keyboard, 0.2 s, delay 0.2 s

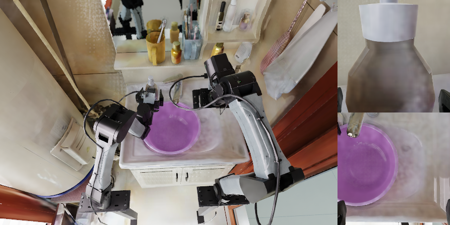R 142 556 414, -4 88 47, 100 1 6, 98. L -106 755 638, 9 -6 99, 99 7 -9, 94. Camera 870, -2 83 55, 100 2 0

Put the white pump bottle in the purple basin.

L> x43
